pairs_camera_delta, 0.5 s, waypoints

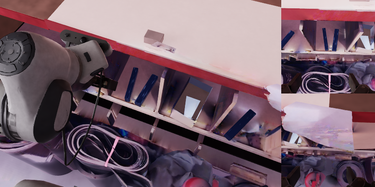R 442 135 568, 14 5 99, 95 28 -15, 87. L -127 -38 662, 17 6 98, 94 29 -18, 88. Camera 1047, 0 -51 -86

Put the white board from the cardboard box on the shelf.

L: position x=+70 y=+27 z=+65 rotation rx=+2.2 ry=-3.3 rz=+8.4 grip=-21
